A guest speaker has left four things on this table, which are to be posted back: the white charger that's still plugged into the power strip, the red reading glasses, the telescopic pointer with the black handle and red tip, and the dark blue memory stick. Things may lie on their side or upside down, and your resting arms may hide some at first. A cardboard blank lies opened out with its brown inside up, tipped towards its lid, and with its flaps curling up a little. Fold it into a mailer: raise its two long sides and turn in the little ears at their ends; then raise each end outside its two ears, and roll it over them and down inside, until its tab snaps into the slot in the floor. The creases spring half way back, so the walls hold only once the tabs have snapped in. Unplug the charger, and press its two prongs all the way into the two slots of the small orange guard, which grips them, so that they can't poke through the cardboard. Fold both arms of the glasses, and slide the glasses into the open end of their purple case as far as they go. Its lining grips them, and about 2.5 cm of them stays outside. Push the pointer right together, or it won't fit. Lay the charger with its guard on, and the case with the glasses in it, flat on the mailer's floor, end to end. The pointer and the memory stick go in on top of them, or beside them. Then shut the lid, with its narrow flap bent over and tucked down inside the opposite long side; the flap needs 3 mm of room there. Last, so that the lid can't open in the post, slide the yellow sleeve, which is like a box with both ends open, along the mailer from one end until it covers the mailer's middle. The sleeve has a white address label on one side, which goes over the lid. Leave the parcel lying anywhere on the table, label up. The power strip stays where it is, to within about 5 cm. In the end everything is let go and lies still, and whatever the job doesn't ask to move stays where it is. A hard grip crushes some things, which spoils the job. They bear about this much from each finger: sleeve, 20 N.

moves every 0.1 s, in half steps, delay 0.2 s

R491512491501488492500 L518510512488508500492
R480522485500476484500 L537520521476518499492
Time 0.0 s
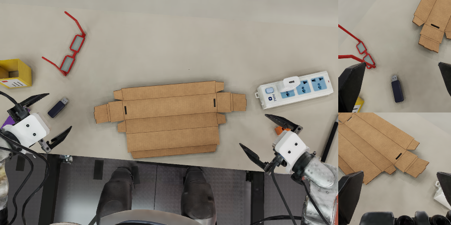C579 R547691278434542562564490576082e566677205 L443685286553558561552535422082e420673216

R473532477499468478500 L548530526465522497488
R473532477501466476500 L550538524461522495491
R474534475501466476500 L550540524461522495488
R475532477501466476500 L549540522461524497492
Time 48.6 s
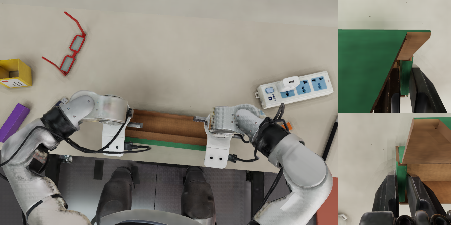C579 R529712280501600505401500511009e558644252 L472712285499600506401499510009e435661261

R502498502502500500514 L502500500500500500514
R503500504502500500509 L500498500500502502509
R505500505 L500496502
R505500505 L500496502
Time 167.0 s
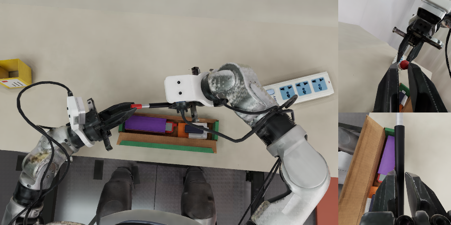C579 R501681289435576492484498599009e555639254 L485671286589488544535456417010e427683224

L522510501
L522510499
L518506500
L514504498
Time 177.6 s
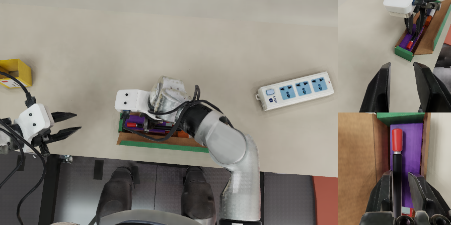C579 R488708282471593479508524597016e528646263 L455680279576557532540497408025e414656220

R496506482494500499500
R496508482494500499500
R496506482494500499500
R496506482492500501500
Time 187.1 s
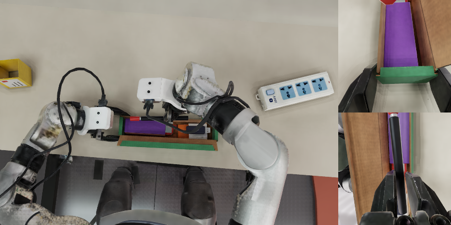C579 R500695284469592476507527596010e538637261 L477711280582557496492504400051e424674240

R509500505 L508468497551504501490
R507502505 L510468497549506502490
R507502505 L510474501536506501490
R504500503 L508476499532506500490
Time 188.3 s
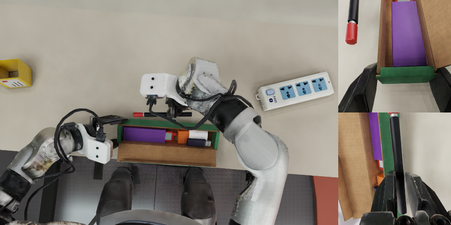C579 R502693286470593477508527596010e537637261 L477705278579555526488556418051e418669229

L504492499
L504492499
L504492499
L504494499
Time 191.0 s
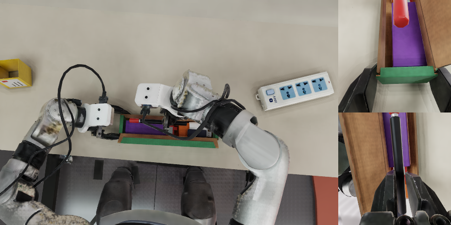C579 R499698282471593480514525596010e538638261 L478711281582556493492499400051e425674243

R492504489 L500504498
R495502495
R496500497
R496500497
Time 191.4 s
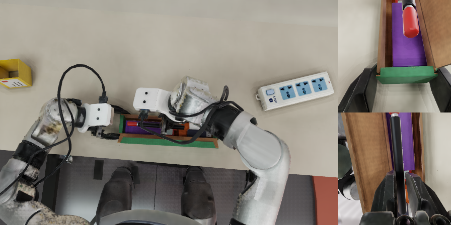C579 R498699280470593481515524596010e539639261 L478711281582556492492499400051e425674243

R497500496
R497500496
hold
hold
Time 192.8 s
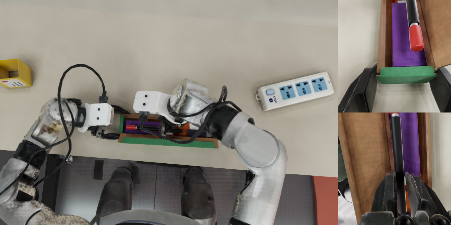C579 R497703279468592477514528595010e539642261 L478711281582556492491499400051e425674243

R504516501
R502520502
R503518504
R503512504
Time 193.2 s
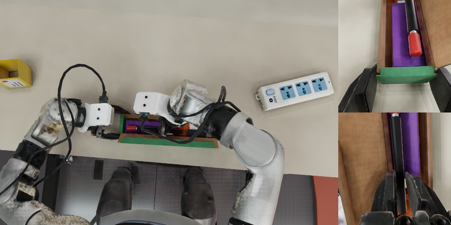C579 R497706279468592477513529595010e538644262 L478711281582556492491499400051e425674243

R504508501
R504506501
R502504500
R502504500
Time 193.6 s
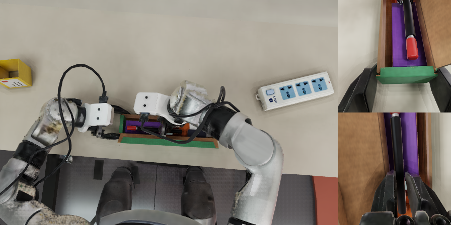C579 R497707279468592477513528595010e538645262 L478711281582556492491499400051e425674243

R502504500
hold
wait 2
R502502500500500500514
R502500500500500500506
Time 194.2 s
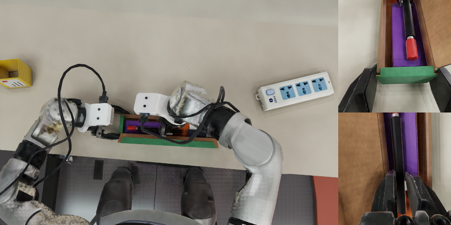C579 R497708279468592477513528595010e538645262 L478711281582556492491499400051e425674243

hold
hold
hold
hold
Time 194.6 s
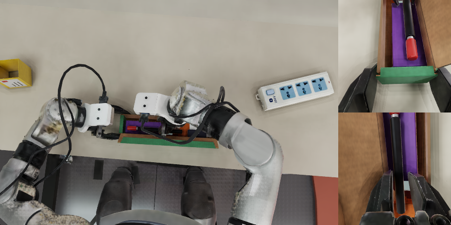C579 R497708279468592478512527595016e538644262 L478711281582556492491499400051e425674243

hold
R508462503
R513424508
R512400498512498513500
R506398485522498525500
R510424456525494533494
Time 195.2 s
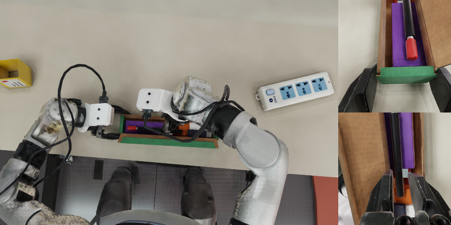C579 R499703280470593478513527595016e539641261 L478711281582556492491499400051e425674243

R508452442524490531494
R506470441522490527500
R495480460512492517500
R494486469510492515500
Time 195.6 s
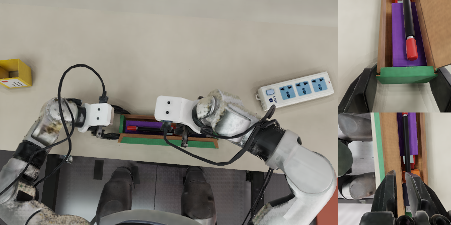C579 R505690276458590491512515598010e554634253 L478711281582556492491499400051e425674243

R501490474510496515500
R504492473512496515500
R501492478512494513500
R498492484510494511500
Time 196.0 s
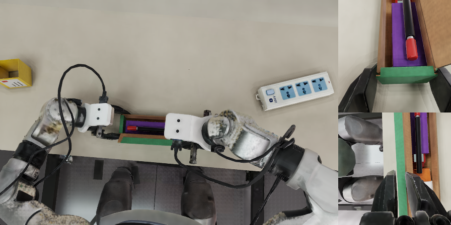C579 R507688269450586496509509599010e562634245 L478711281582556492491499400051e425674243

R498492488509496509500
R498492488509498509500
R500494488507498509500
R500494488507498509500
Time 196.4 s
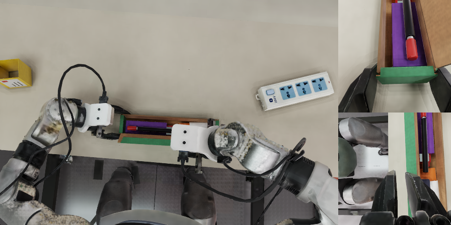C579 R508688266446584499507506600010e566634241 L478711281582556492491499400051e425674243

R499494494507496507500
R496494499505496505500
R494494501
R494496501
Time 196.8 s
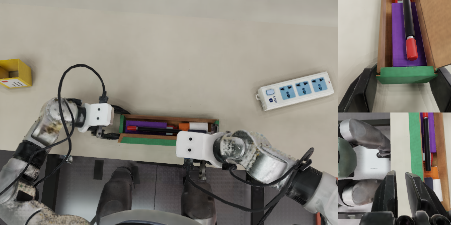C579 R510687263443582502507503600010e568635237 L478711281582556492491499400051e425674243

R494496503
R496496503
R496496503
R498498500
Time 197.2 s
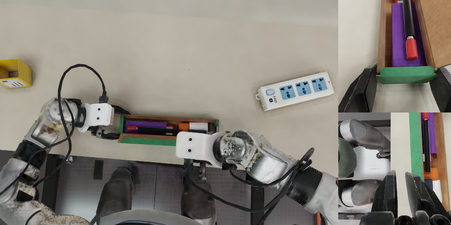C579 R509687263443582502506502600010e568635237 L478711281582556492491499400051e425674243

R498498502
hold
R500520498
R497542492
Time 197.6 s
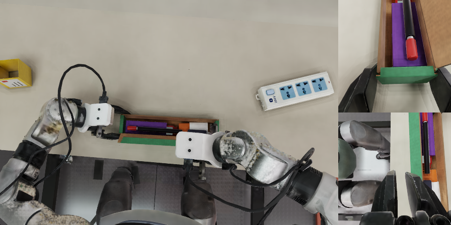C579 R509687264442581502506502600010e568635237 L478711281582556492491499400051e425674243

R497556490
R498558488
R500542498
R501528506
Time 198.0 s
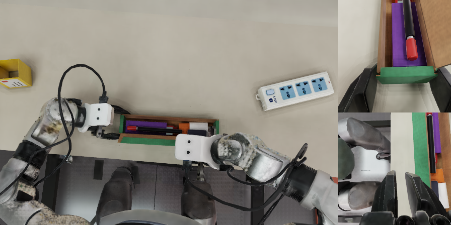C579 R509694263442581502506502600010e568638238 L478711281582556492491499400051e425674243

R501508524508500497511
R503498534512500498511
R504496546522500497524
R505498552528500498519
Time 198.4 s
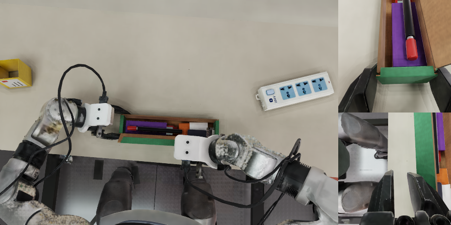C579 R508698264442581503506500600017e568641240 L478711281582556492491499400051e425674243

R502498542524500499510
R501502534522500499516
R500504530522500499515
R501502524518500498508
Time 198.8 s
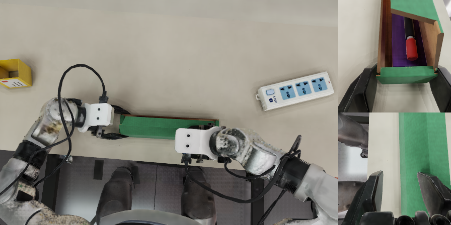C579 R509698271443581512506489599038e568641241 L478711281582556492491499400051e425674243

R503506520514500498509
R502508516510500499509
R502508512508500499505
R503510508
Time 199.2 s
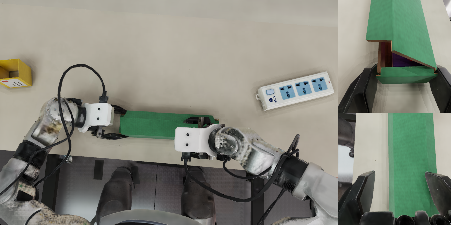C579 R509699275443579521506478597057e567642241 L478711281582556492491499400051e425674243

R503514506
R501518506
R501516504
R502512500
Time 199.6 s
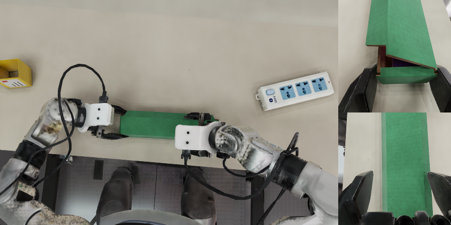C579 R509700277443579524506475597060e567644242 L478711281582556492491499400051e425674243

R502508498
R501506496
R501506494
R501504494
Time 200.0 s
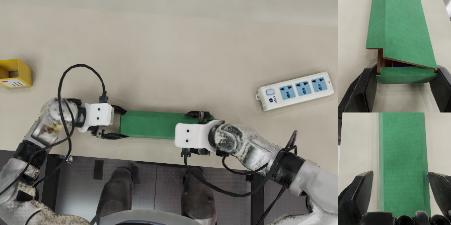C579 R509701279443579524506475597060e567645242 L478711281582556492491499400051e425674243

R501504494
R501504494
R501504496
R501504496
R501502496
R501502496
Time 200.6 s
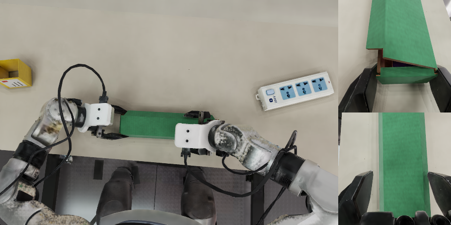C579 R509702279443579524506475597061e567645243 L478711281582556492491499400051e425674243

hold
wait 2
R500504502
R501508504
R501510506
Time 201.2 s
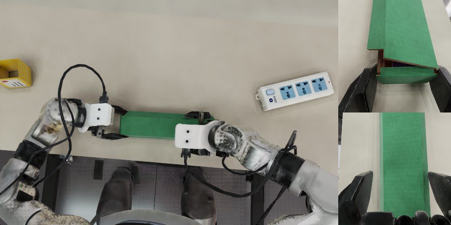C579 R509702278443579524506475597061e567645243 L478711281582556492491499400051e425674243

R501512508
R501508506
R501504504
hold
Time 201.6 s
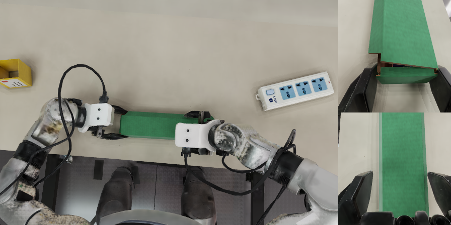C579 R510704279444579523505476597061e566645243 L478711281582556492491499400051e426674243

hold
hold
hold
hold
hold
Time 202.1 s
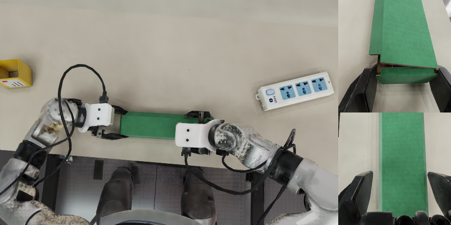C579 R510704279444579523505476597061e566646243 L478711281582556492491499400051e426674243

hold
R499498504
R499496504
R499496504
R498494502
R498494502
R498494502
R499494504
R498494502
R498496502
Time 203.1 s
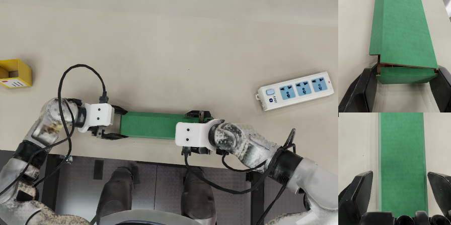C579 R510704279444580523506476597061e566646243 L478711281582556492491499400051e426674243

R498496502
R498496502
R498496502
hold
hold
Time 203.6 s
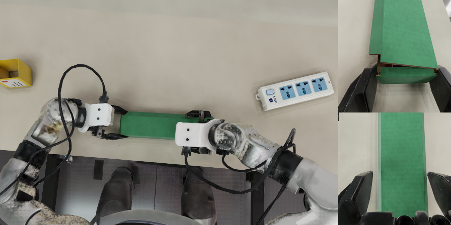C579 R510704279444580523505476597061e566646243 L478711281582556492491499400051e425674243

hold
hold
R500500502500500500489
R501502504500500500489
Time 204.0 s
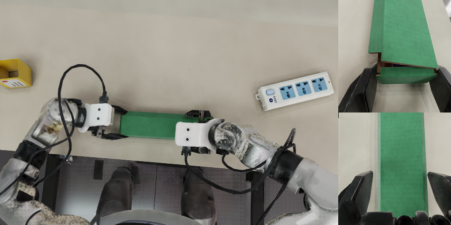C579 R510704279444580523505476597061e566646243 L478711281582556492491499400051e425674243

R500504498500500500481
R499506494498500500485
R499506494498500500488
R500504498500500500491
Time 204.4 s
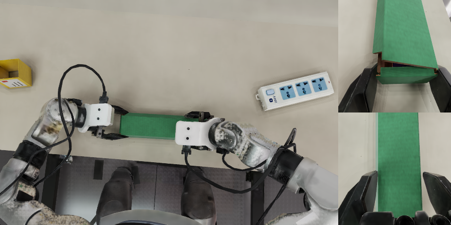C579 R510703280444579523505475597049e566646243 L478711281582556492491499400051e425674243

R500508498488500500491
R500512498474500501491
R502514498466500501490
R502514498464500501490
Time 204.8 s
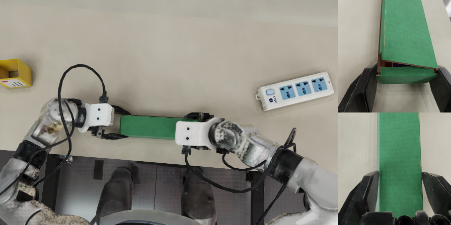C579 R510704280444580521505478597047e566646244 L478711281582556492491499400051e425674243

R501512496474502501490
R501510496486504500490
R501508494494502499490
R501508494494502499490
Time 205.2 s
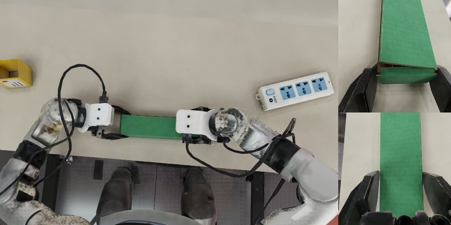C579 R510704280443581508504493600046e563646247 L478711281583556492492498400051e425674243

R501508496494502499490
R501508496
R501508496
R501506496
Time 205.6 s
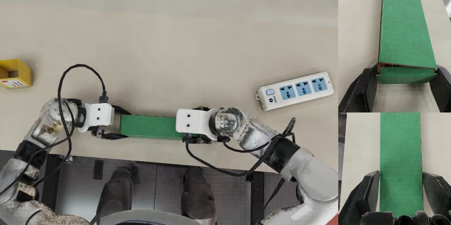C579 R510704280442581507504495600046e563646247 L478711281583556492492498400051e425674243

R501506496
R501506496
R502506498
R502506498
R502506498
R499506496
R501506496
R501506496
R499506496
R502506498492502499490
R502506498486502500490
R501504496480500501490
R502504498478500501490
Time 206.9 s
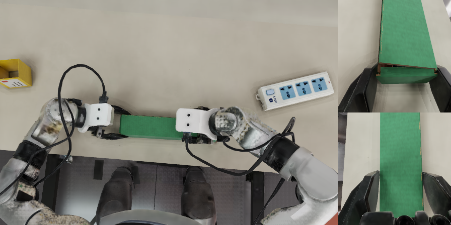C579 R510705280442582505505497600046e563647247 L478711281582556492491498400051e425674243

R502504498484500500490
R502502498492500499490
R501504496
R501506496
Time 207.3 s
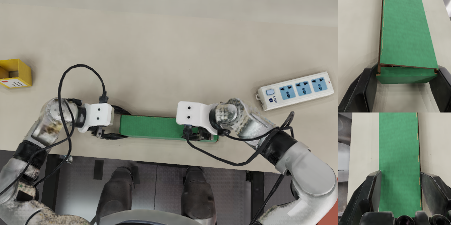C579 R510704280442581498506507600041e561647249 L478711281582556492491498400051e425674243

R501506496
R501506496
R501506496498498498509
R501506496
R501506496
R501506496
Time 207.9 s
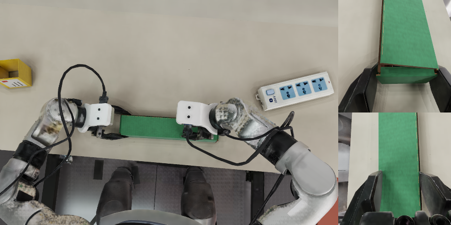C579 R510704280442581497506507600039e561647249 L478711281582556492491498400051e425674243

R501506496
R501506496
R501506496
R501502496500500498516
R502496498500500498516
R502474498500500500512
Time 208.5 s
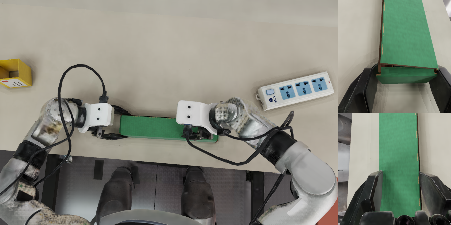C579 R510704280442581497506508600042e561647249 L478711281582556492491498400051e425674243

R504456501500500500505
R498458486
R495472474
R495484476
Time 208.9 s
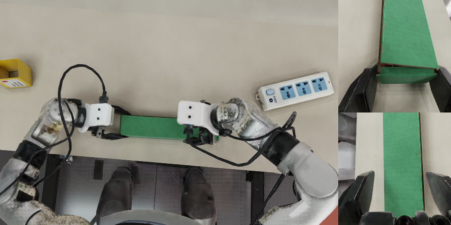C579 R510702279443582496506510599057e562645248 L478711281582556492491498400051e425674243

R492498489500496502500
R494508497496496503500 L501498504
R494514501494498503500 L501498504
R498514500
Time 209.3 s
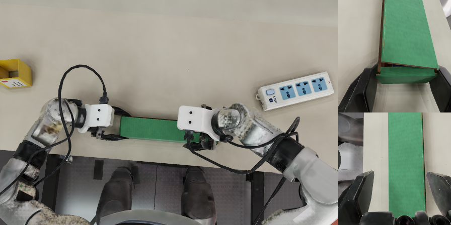C579 R510700276443582497507509599058e563643247 L478711280582556490490498401051e425674243

R500516500
R500516500
R500518498
R500514498
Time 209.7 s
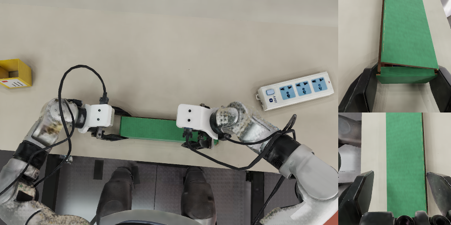C579 R510702277442581496508511599058e562645248 L478711281582556491490498401051e425674243

R500506498
R500504498
R499504496
R499504496
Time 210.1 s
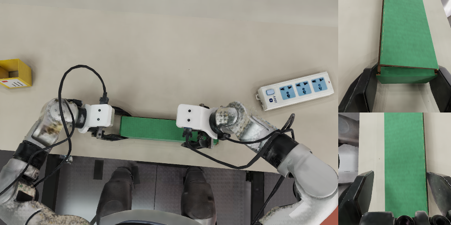C579 R510704277441581495508511599058e562646248 L478711281582556491490498400051e425674243

R499504496
R501504496
R501504496
R501502496
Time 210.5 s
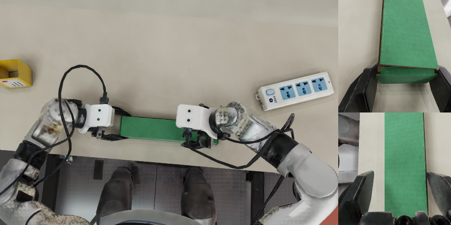C579 R509704277441581495507511599058e562646248 L478711281582556491490498400051e425674243

R502502498
R502502498
R502502498
R502502498
hold
R500484502
R501466508498504498500
R501458506
R496452503
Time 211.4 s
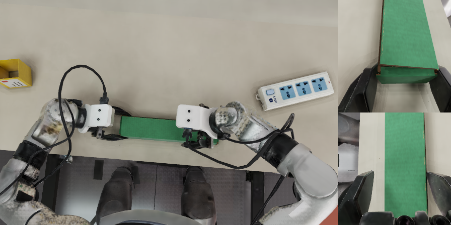C579 R510704277442582495506511599059e562646248 L478711281582556491491498400051e425674243

R494464485
R492476471
R490484473
R491502479
